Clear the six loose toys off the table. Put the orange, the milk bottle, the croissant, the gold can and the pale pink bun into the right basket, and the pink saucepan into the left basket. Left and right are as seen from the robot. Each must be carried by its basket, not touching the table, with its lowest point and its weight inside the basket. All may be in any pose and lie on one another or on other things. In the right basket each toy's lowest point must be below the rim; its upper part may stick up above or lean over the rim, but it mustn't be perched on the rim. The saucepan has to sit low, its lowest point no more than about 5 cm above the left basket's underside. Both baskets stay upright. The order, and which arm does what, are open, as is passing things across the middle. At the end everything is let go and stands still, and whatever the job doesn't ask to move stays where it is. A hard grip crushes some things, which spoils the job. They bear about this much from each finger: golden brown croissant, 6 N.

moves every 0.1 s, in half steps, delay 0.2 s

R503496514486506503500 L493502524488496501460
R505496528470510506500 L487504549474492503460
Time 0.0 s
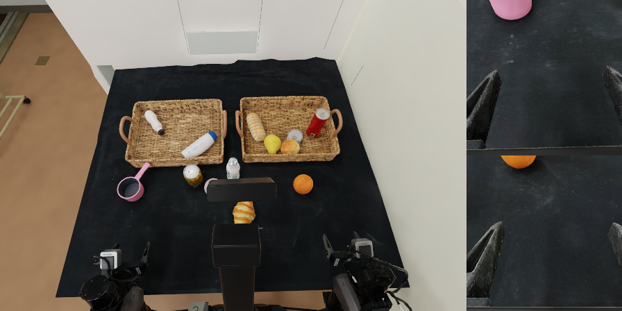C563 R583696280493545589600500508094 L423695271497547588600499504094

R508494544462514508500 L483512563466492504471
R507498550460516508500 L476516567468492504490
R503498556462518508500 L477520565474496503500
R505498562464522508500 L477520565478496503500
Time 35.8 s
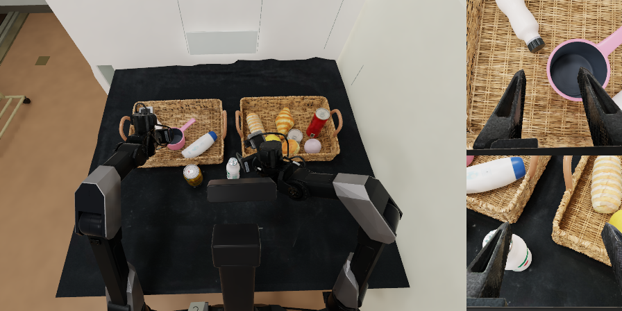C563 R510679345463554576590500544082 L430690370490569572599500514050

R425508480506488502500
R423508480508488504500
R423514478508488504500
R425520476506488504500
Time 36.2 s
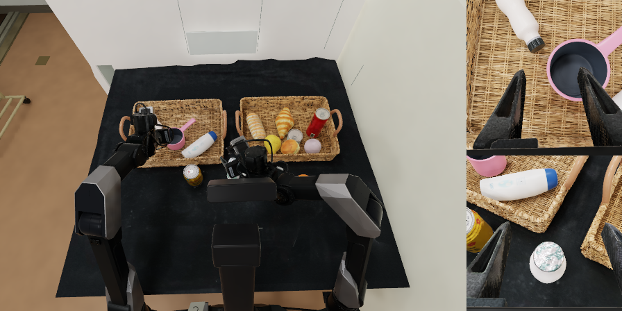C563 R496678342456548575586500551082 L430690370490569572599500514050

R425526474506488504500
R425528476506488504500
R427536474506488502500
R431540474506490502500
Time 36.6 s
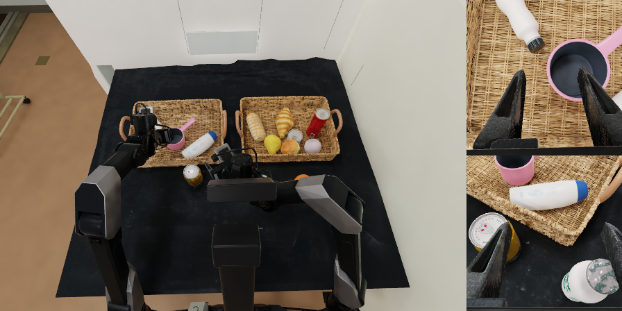C563 R483681338449542575583500556082 L430690370490569572599500514050

R455530482502494502500
R463530484502494502500
R465526486
R465524484502496502500
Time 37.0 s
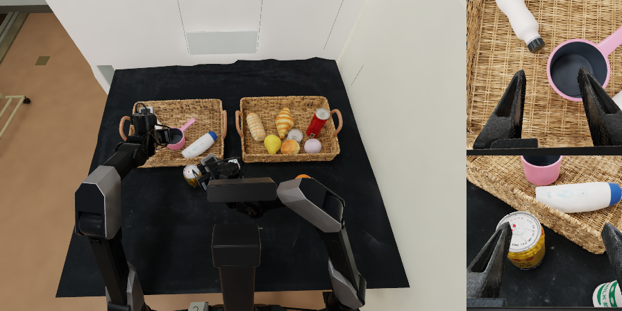C563 R473687335444539573579500561082 L430690370490569572599500514050

R475522487
R480518491
R482512493
R482514491
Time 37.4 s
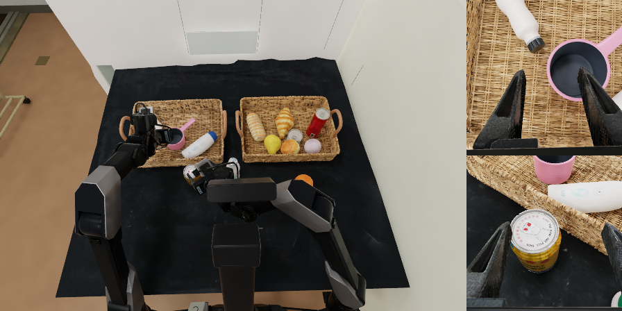C563 R468691333442538573578500562082 L430690370490569572599500514050

R482514491
R486510493
R486510493
R486510493
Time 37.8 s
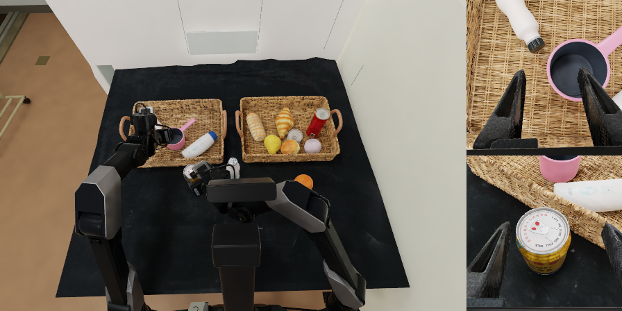C563 R466693332442537572578500563082 L430690370490569572599500514050

R486510491
R490506493
R494502496
R496498498
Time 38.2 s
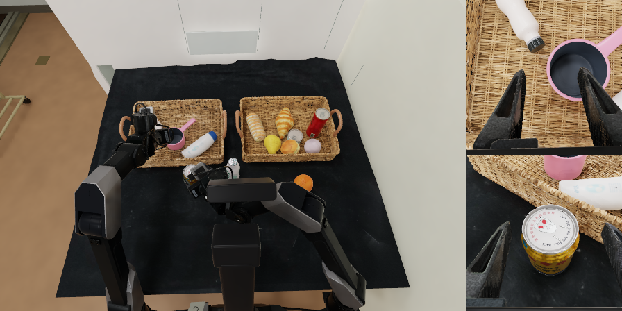C563 R464695331442537572578500563082 L430690370490569572599500514050

R496498498
R496498498
R496498498
hold
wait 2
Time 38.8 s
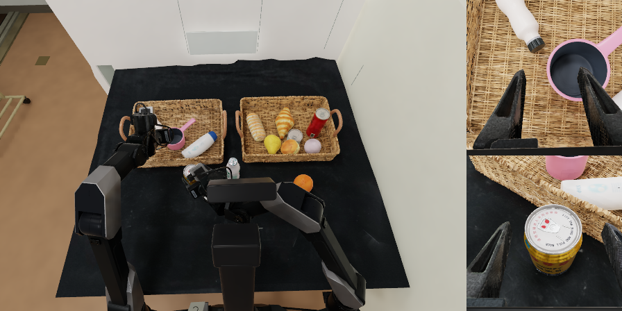C563 R464695331441537572578500563082 L430690370490569572599500514050

hold
R494520504502498500512
R489536509502498500512
R487548509498500498506
R494536508
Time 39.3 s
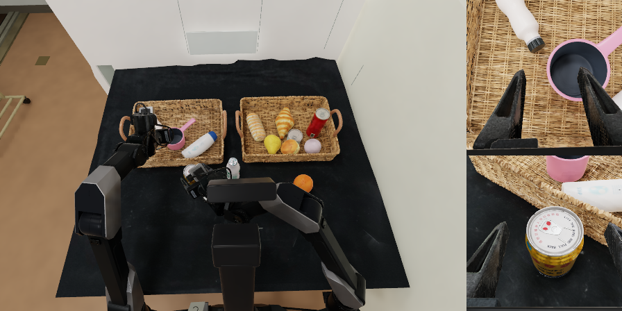C563 R462695331441536572577500563090 L430690370490569572599500514050

R494526508
R495522510
R497522512
R495520510
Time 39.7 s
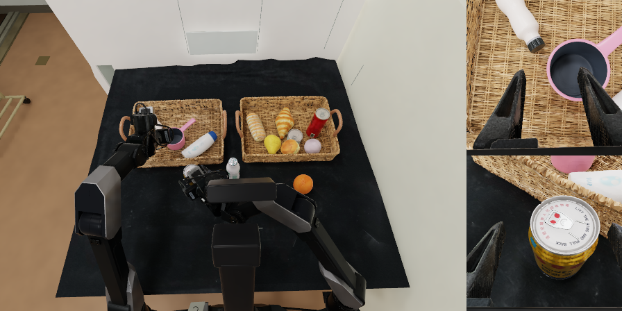C563 R461701332441537572577499564093 L430690370490569572599500514050

R496516508
R498516508
R498516508
R498516508
